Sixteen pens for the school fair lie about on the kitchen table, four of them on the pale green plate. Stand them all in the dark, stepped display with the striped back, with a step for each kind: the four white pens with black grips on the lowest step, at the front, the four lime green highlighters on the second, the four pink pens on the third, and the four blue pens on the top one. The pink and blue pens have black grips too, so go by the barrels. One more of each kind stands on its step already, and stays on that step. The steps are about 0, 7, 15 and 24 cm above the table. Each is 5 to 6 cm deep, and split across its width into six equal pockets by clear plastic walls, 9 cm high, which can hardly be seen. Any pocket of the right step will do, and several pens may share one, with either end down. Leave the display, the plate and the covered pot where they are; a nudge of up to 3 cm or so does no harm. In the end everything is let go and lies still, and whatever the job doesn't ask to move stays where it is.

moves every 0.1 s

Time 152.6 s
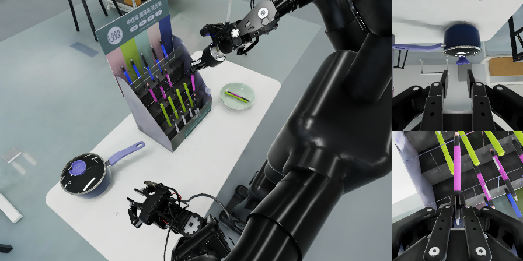C556 R487645423441573534428472436009e573559403 L443668298424548545552502586030e499582239

R467447519525485512493
R467449519526484512493
R474465516524486509493
R479479512521488507493e495506502
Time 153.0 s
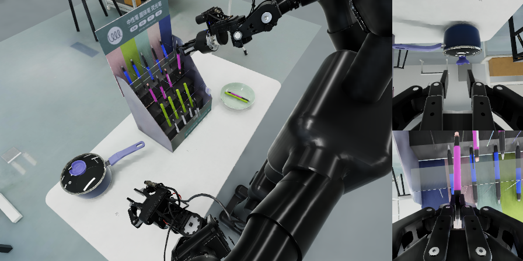C556 R474626429423548541449490415008e573556399 L443668298424548545552502586030e499582239

R487495508516490505493e494510508
R493505506510493503493
R499517503505497501493
R501524501
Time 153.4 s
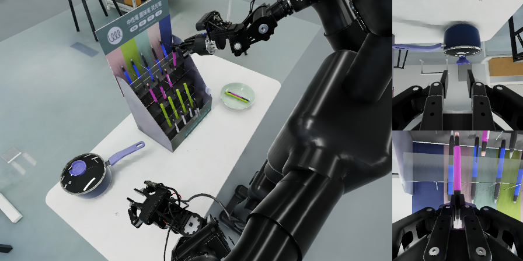C556 R471628430417539540456499410008e570561401 L443668298424548545552502586030e499582239

R503539499498500495493e492520514
R504548499495500491493e492523518
R504542500493500493493
R503533500495500495493
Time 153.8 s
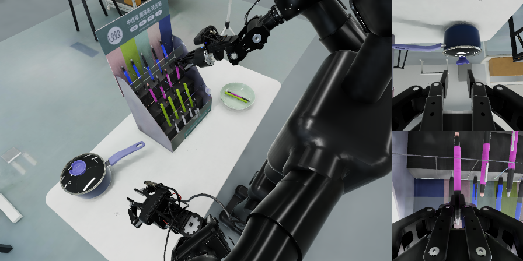C556 R472645430421549537457498410008e567569406 L443668298424548545552502586030e499582239

R502524500497500496493
R501518499498500496493
R500509500e500508508
R500503500e502505508
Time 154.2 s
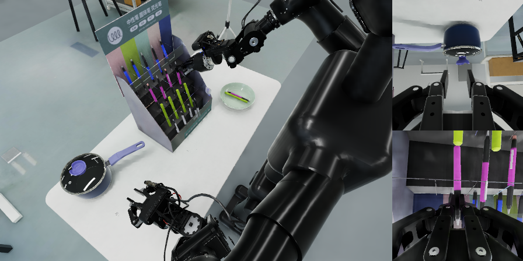C556 R473651429423554535457498410008e566572407 L443668298424548545552502586030e499582239

hold
hold
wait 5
R500500500500500501516
R500500500500500501516
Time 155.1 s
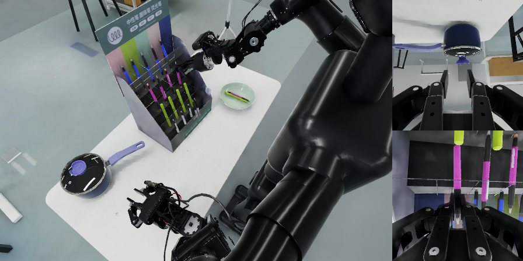C556 R473651430423553535457497410016e566573408 L443668298424548545552502586030e499582239

R500500500500500500512
hold
hold
hold
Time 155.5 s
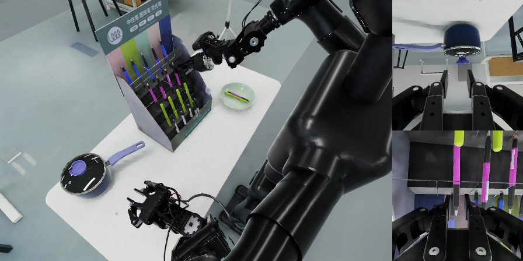C556 R473651429423553535457497410023e567572408 L443668298424548545552502586030e499582239

hold
R508491496
R516483492
R537492498494500489500
R554505506488499478500
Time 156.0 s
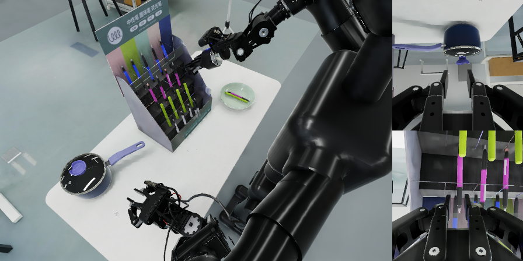C556 R484650428430565531457497410023e572565410 L443668298424548545552502586030e499582239

R556517518488500478496
R552528524489501480500
R549540526490501480500e512513523
R544544528491502482500e505521522
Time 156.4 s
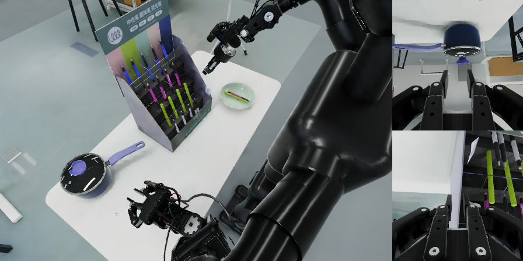C556 R505663436453586519456496410020e580565418 L443668298424548545552502586030e499582239

R540549527491502483500
R538552527492502483500
R538553526493502484500
R538554524494502485500
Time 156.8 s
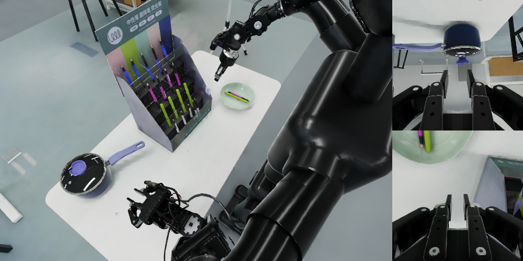C556 R521684447475597508454496411020e578579424 L443668298424548545552502586030e499582239

R538556521494502485500
R537556519494502485500
R527545512496502488500
R517535506498502492500
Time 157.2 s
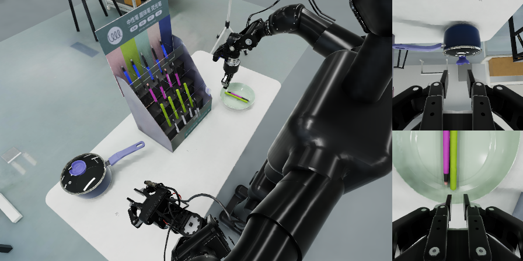C556 R533704453494600502451498413020e574597426 L443668298424548545552502586030e499582239

R506518501499500497500
R503507500
R500500501
hold
